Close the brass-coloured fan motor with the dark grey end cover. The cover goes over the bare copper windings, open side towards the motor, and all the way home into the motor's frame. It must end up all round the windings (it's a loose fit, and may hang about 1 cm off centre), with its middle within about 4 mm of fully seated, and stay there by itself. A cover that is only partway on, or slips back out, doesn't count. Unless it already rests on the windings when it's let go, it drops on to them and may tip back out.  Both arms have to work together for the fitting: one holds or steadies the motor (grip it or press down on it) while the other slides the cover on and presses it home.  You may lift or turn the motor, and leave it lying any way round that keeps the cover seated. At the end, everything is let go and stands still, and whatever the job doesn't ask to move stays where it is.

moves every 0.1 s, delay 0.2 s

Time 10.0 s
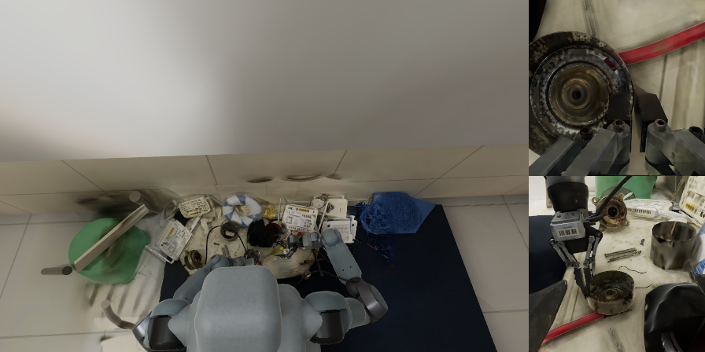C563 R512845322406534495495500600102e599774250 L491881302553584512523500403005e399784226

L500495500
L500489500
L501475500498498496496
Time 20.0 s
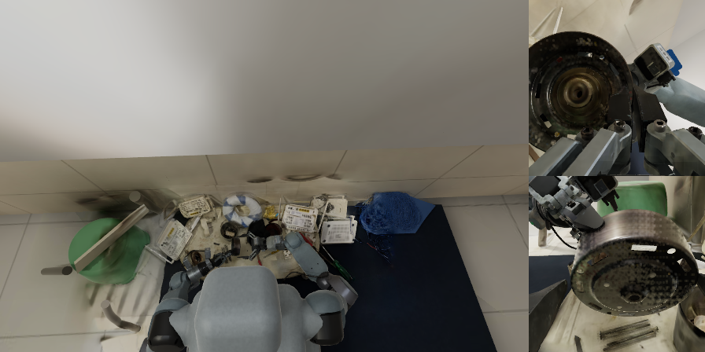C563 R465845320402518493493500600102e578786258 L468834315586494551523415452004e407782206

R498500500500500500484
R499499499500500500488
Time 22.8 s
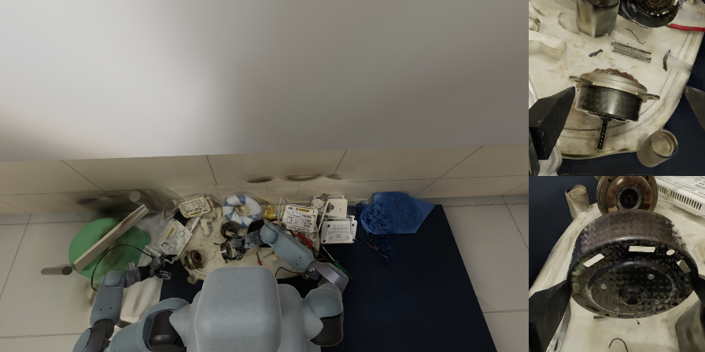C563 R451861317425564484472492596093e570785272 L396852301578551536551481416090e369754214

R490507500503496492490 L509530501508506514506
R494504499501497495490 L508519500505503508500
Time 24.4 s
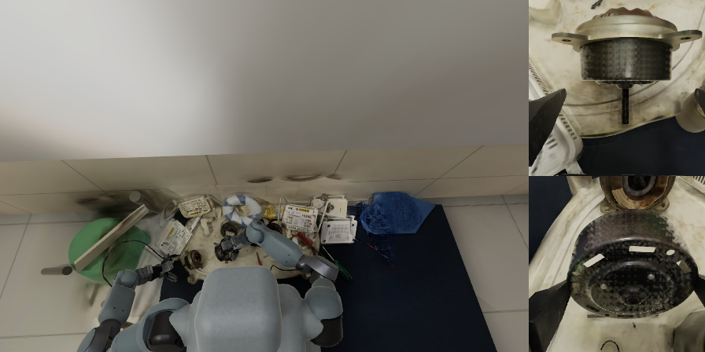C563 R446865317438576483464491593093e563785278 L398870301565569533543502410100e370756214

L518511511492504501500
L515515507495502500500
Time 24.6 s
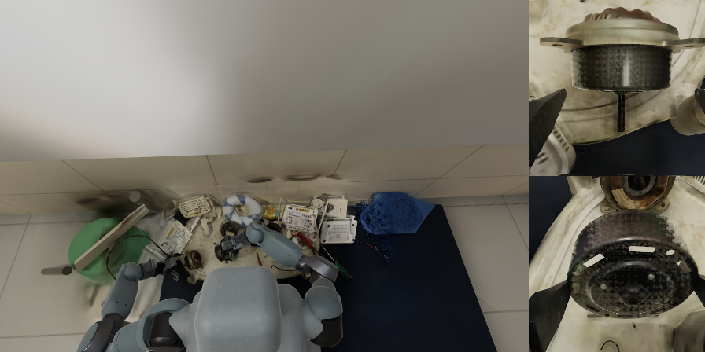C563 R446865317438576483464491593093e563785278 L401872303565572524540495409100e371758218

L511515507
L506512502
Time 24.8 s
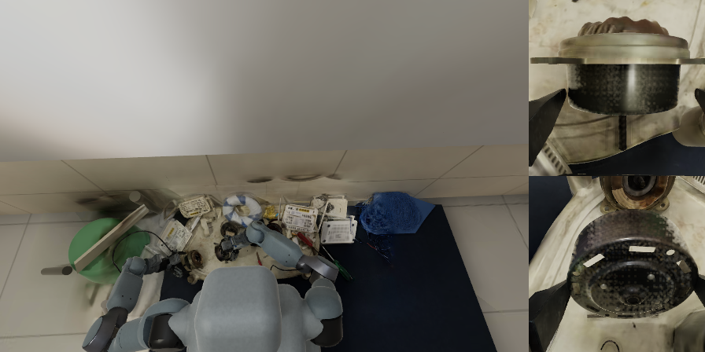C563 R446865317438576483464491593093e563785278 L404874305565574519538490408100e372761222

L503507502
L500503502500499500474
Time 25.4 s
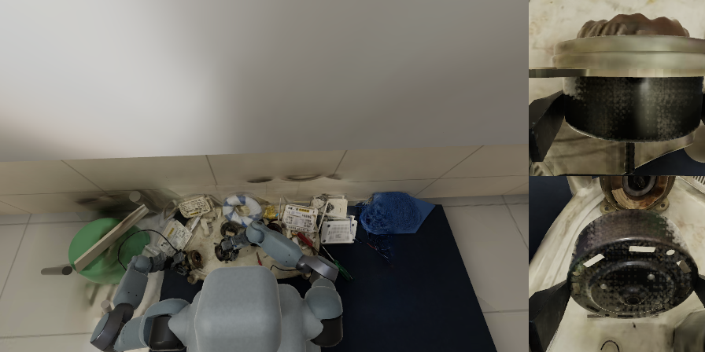C563 R446865317438576483464491593093e563785278 L407879306565574519538490408092e374765225

L500500500500500500484
L500497500
L500495500
L503490500
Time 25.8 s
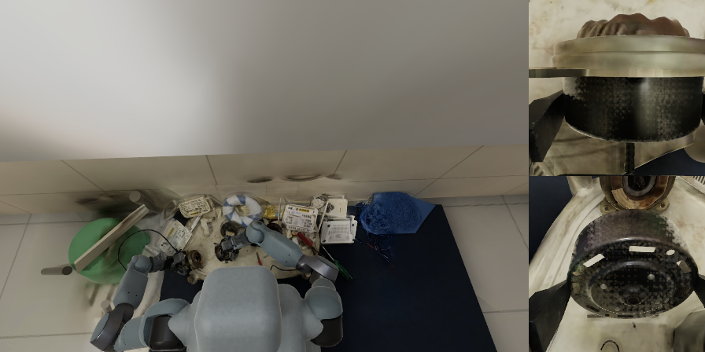C563 R446865317438576483464491593093e563785278 L407879306565574519538490408092e374765225

L505484502
L514484507501502499490
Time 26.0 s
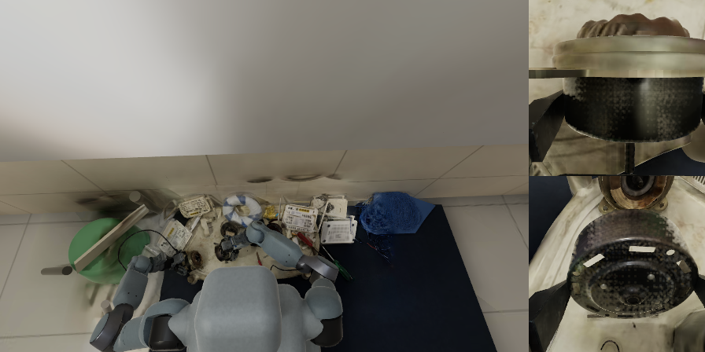C563 R446865317438576483464491593093e563785278 L407879305565574518538489408092e374764224

Re503496506 L521485512502503499490
Re503496507 L528489512502503499490
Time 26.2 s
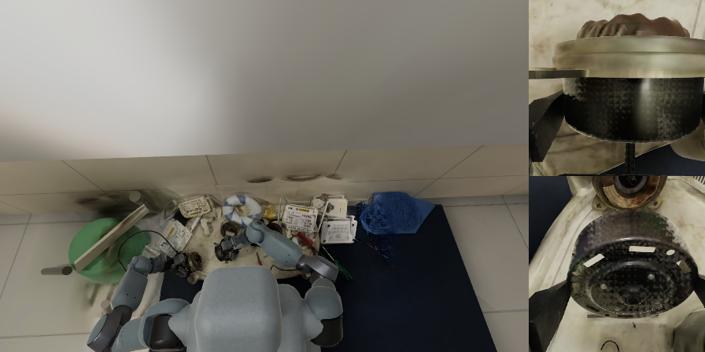C563 R446865317438576483464491593093e563784278 L408877304564575516538488408092e373763223

L532492510502504498490
R499500501 L534492510502504498490
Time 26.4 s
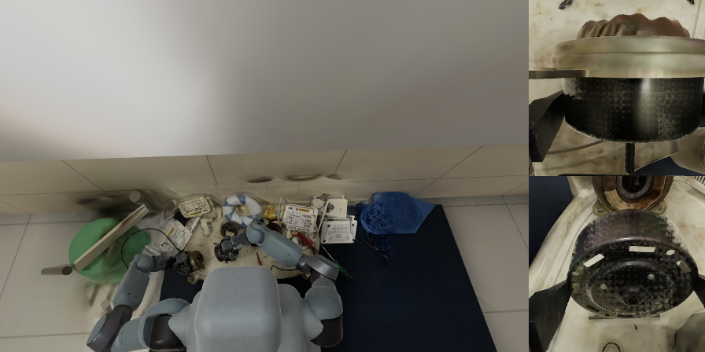C563 R446865316437576483464492593093e564784279 L412876305564575515536488407092e373763223

L533492510502504499490
R498503501 L529494510502504499490
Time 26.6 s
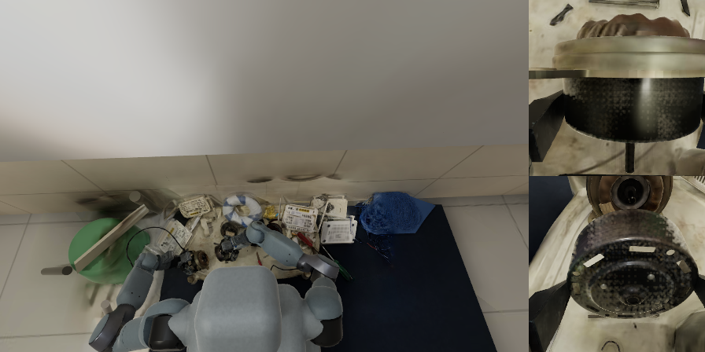C563 R446865316438576483464491593093e564784280 L417876306565575514534488407092e374764224

R497505500 L527497510502503498490
R496507499e497498507 L517500509502502498490
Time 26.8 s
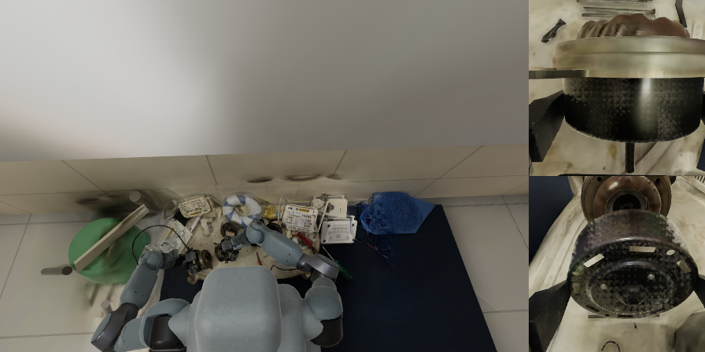C563 R446865316438576483464491593093e564784280 L423876306565575512531488406092e375766225

R496509499500500499490e496497508 L509503507
R498509500 L503503506
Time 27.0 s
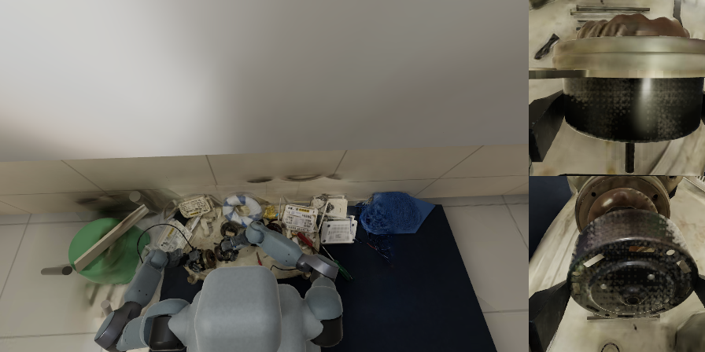C563 R445866316437576483464491593093e563784280 L427877307566575511529489405092e377767226

R497508501 L502501506
R497506500 L502499506
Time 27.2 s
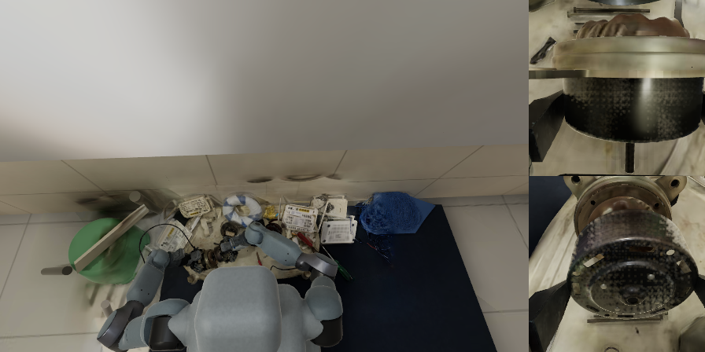C563 R444868316438577483464492593093e563783281 L428878307566574511528489405092e378769226

R498504500 L501499504
R499502500 L502499504
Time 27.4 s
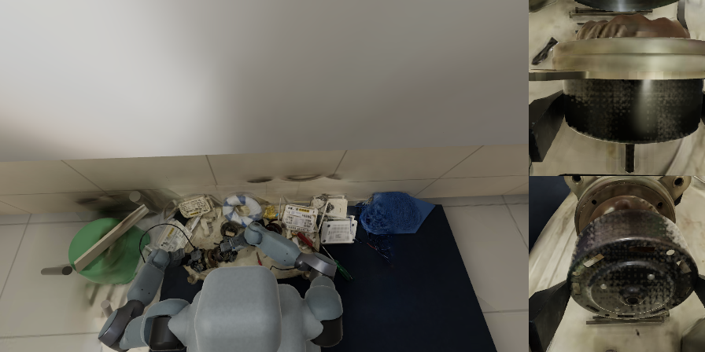C563 R444869316438577483464492593093e562783281 L428879308566574511528489405092e378769227

L502499504
L501499504
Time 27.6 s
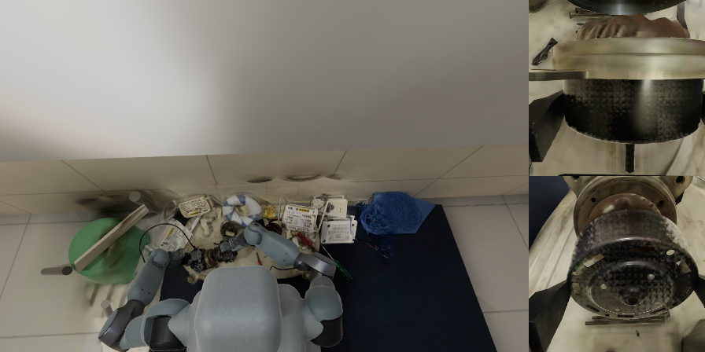C563 R444870316438577483464492593093e561783281 L428879308566574511528489405092e378769227

L501499504
L501499504
L501499503
L501499503
L501499504
L501499504
L501499503
L501499503
L501499504
L501499504
R498500499500500499506 L501499503
R495500498 L501499503
R490500496 L501499504
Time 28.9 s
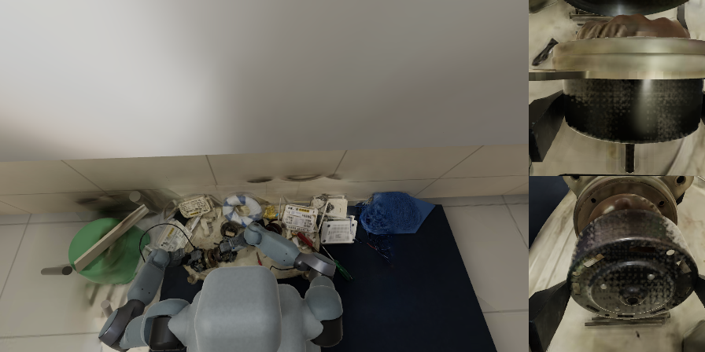C563 R443870316438577483464492593093e561784282 L428879308566574511528489405092e378769227

R488502495 L501499504
R488505495500500499500 L501499503
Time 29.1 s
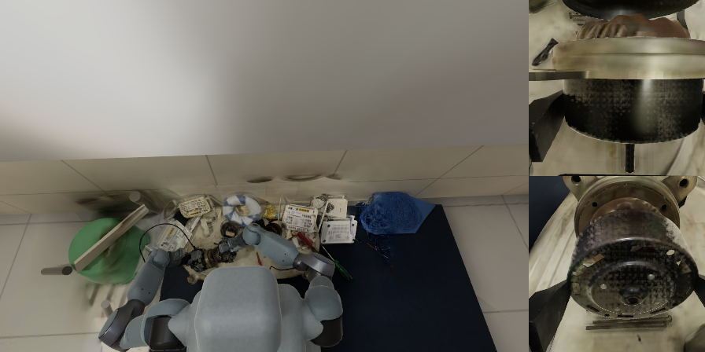C563 R442870315439577483464492593093e560784282 L428879308566574511528489405092e378769227

R490506495500500498500e492498507 L501499503
R495505497e496497508 L501499504
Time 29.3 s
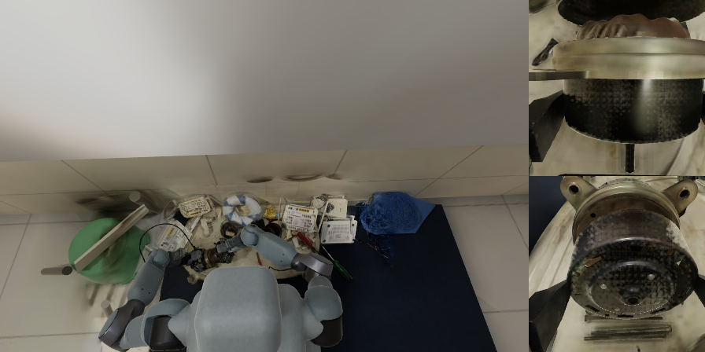C563 R439870314439577483464491593093e558784282 L428879308566574511528489405092e378769227

R497505500 L501499504
R497506501500501498500 L501499503
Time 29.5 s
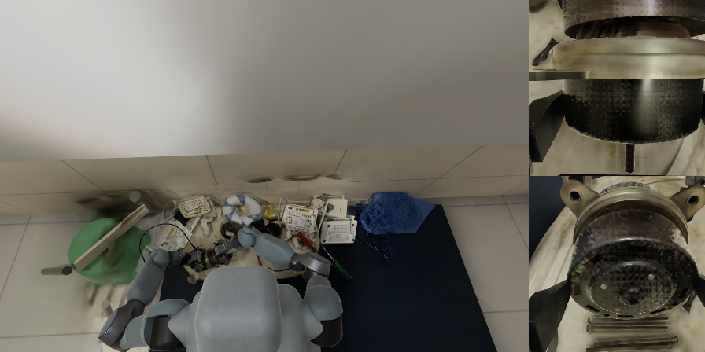C563 R437872312440578483464492593093e556784283 L428879308566574511528489405092e378769227

R497504499 L501499503
R498503500 L501499504
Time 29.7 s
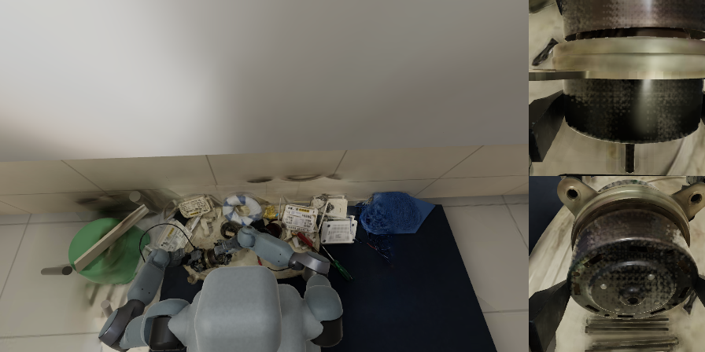C563 R437873313440578483464492593093e556784283 L428879308566574511528489405092e378769227

R499504500 L501499504
R499505500e499497506 L501499503
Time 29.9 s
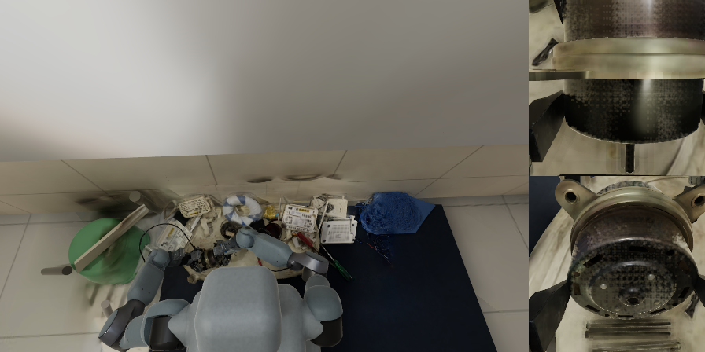C563 R436873312441579483464492593093e555784283 L428879308566574511528489405092e378769227

R499504500e500496507 L501499503
R500503500 L501499504
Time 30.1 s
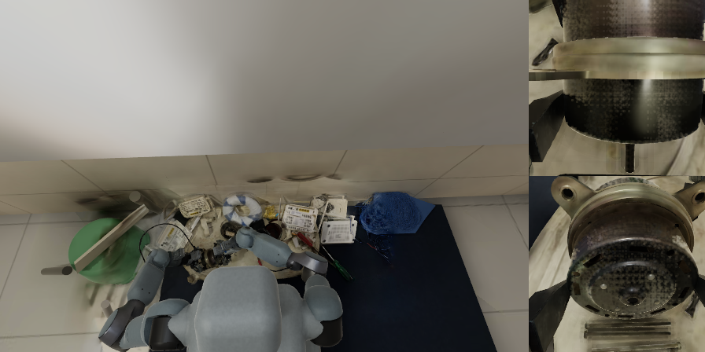C563 R435874312441579484464493593093e554784284 L428879308566574511528489405092e378769227

R499502499 L501499504
R498502499 L501499503
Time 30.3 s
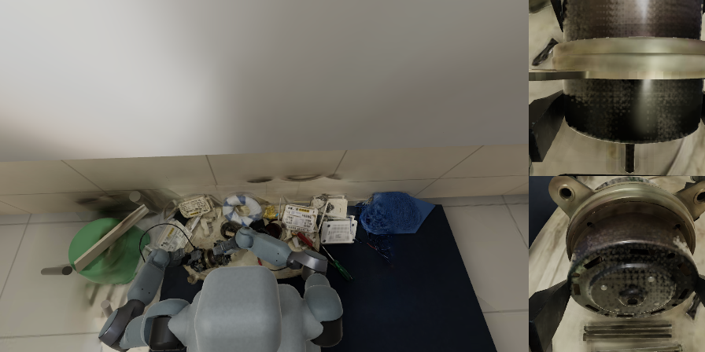C563 R435875312441579484464492593093e554783285 L428879308566574511528489405092e378769227

R498502499 L501499503
R499502499 L501499504
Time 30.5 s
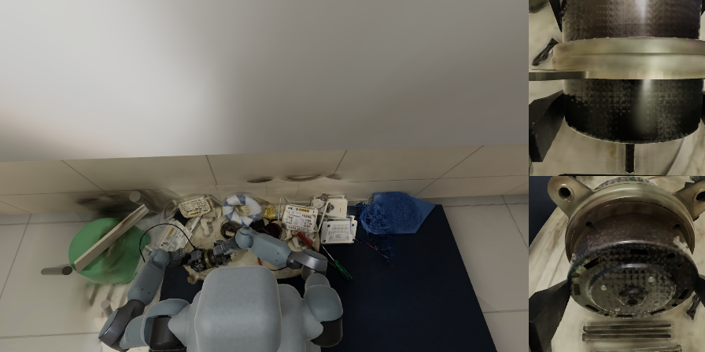C563 R435875312441579484464492593093e554783285 L428879308566574511528489405092e378769227

R499501499 L501499504
L501499503
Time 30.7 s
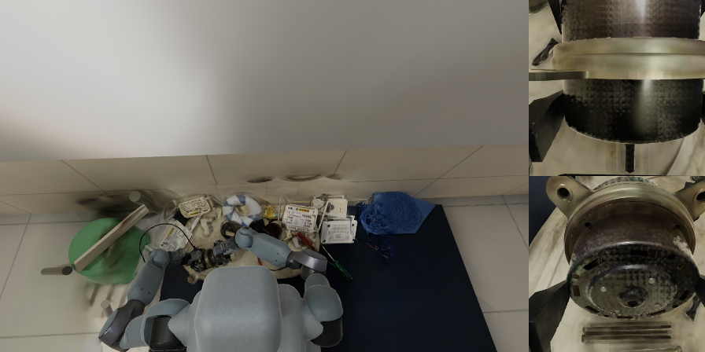C563 R435875313441579484464492593093e554783285 L428879308566574511528489405092e378769227

L501499503
L501499504
L501499504
L501499503
L501499503
L501499504
L501499504
L501499503
L501499503
L501499504
R500501499500500500514 L501499502
R500501499500500500509 L500499500
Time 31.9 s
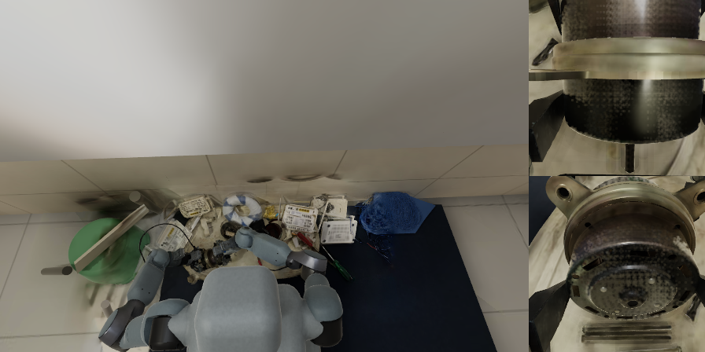C563 R435875312441579484464492593093e553783285 L428879308566574511528489405092e378769227

R501500499500500500507 L500499501500499500514
R502499499 L500499501500499500510
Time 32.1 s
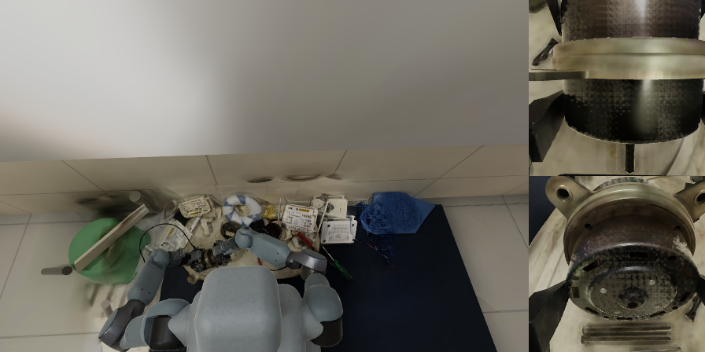C563 R435875312441579484464492593096e553783285 L428879308566574511528489405092e378769227

R506493500 L498497501500500500508
R512488502e515494507 L496495500
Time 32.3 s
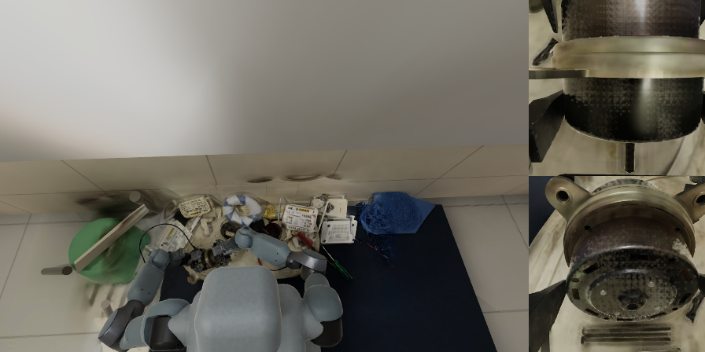C563 R434875312441579484464492593100e554783285 L428879308566574512529489405095e378769227

R517478504e523491508 L489485499
R520471506 L483476499
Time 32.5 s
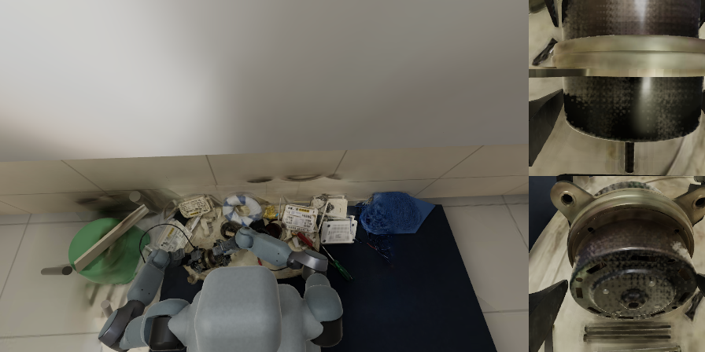C563 R436873312441579484464492593101e556783285 L428879308566574512529489405100e378769227

R520464505 L479468499
R519461506 L481462499
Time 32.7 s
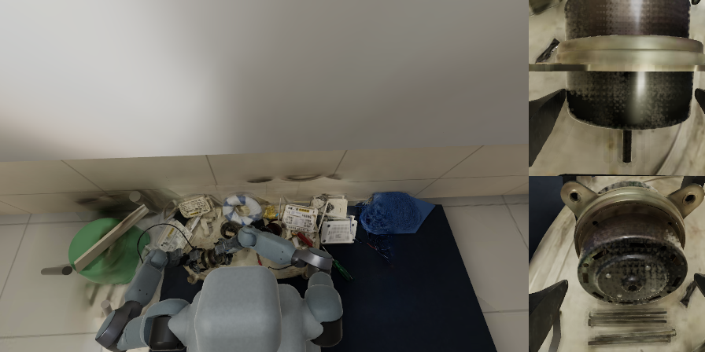C563 R440869313441579484464493593101e560781287 L426875308567574511528489405100e376766226

R514469505 L486469499
R509479503 L492478500
